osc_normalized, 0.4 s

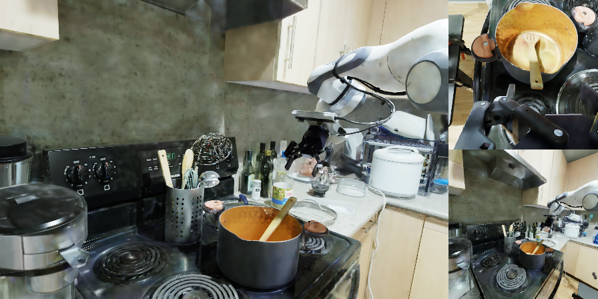R 525 -266 241, 5 64 -77, 100 -9 0, 87. Camera 204 517 440, 61 -77 -17, -77 -63 6

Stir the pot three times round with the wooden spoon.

[0.001, 0.087, -0.278, 0.001, 0.003, 0.005, -0.39]
